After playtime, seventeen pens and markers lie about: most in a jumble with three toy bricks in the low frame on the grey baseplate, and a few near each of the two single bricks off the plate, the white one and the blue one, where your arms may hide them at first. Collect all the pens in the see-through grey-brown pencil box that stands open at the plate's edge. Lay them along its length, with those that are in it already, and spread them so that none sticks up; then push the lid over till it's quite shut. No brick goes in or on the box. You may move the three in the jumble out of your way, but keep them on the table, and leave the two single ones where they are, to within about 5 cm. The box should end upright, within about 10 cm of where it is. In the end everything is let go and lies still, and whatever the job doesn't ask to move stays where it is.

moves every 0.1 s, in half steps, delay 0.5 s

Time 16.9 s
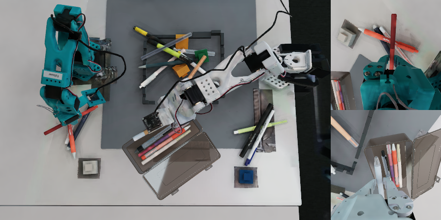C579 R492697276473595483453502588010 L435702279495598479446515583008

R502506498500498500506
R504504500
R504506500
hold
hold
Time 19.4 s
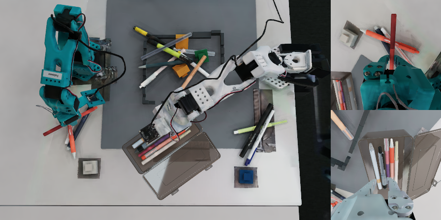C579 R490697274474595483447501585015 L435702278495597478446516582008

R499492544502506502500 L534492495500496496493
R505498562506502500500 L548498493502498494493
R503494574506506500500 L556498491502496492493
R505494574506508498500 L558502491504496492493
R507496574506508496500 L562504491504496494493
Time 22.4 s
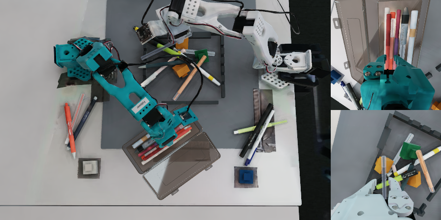C579 R496698330500600500460500592019 L492707268514597481443524579013

L502482500
L502482500
L502484500500500500500
L502488500
L502496498
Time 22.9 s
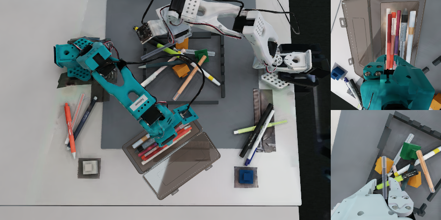C579 R496698330500600500460500592019 L492702268514597481444524579013

hold
hold
hold
R498516500 L472496498498492504500
R496532502500500502500 L446490493496482508500
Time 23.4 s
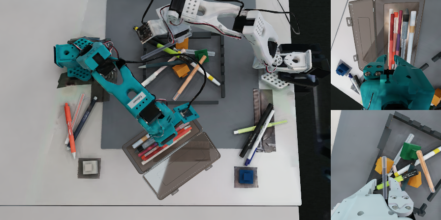C579 R496698330500600500460500592019 L492698268515597480444525579013

R498530500 L430488491494482508500
R502522500 L426494493494482508500
R500518500 L426498495496484510500
R500512500500500500481 L428496495496484510505
R500504498500500502481 L428498495498482512505
R500502500500500502491 L434498495498484510500
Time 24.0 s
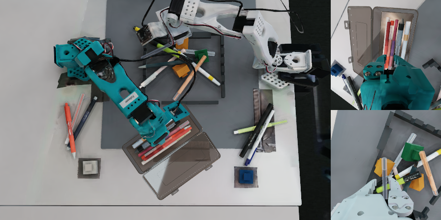C579 R495702331501600500460501592019 L485697268512597481435523573013

R500502498500498500492 L432498497498482510500
R500502498500500498492 L428500497498478512500
L438500495498484510500
R500484500500500502492 L438500497500482510500
R500470500 L430502499502474512500
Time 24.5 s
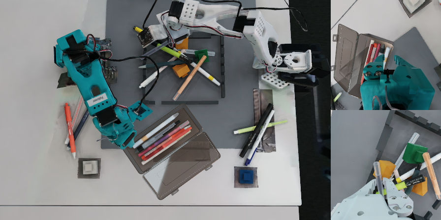C579 R496705331500600500460500592009 L466696266506598480420517557018

R498478500 L454502501502486508500
R496470500 L464508499504486506505
R498454500 L456512499506472510505
R496468500 L466508499504484506500
R498492500 L474512500504484506500
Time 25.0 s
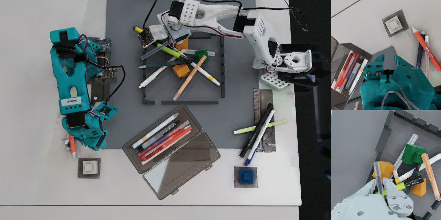C579 R496703330502600499460502592009 L448696265500598480407508537018

L470514498502474506500
L476510496502484504500
L482512498504484504500
L484514500504476504500
L484512500502482504500
